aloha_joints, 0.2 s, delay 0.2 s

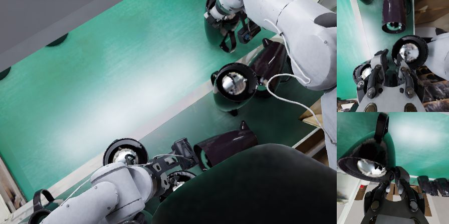R joints 29 -75 -83 -49 -119 16 -42, 617 -339 210, 27 3 -96, -30 95 -6, 4. L joints 31 -50 -21 -130 26 -9 -71, 247 -5 232, 1 -50 -86, -100 -2 0, 21. Camera 184 38 1045, 26 -13 -96, -45 -89 0
[0.539, -0.869, -0.373, -2.266, 0.453, -0.155, -1.248, 0.17, 0.505, -1.303, -1.454, -0.849, -2.069, 0.285, -0.738, 0.03]

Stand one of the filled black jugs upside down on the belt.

[0.539, -0.869, -0.373, -2.266, 0.453, -0.155, -1.248, 0.17, 0.476, -1.242, -1.495, -0.791, -2.160, 0.466, -0.701, 0.00]
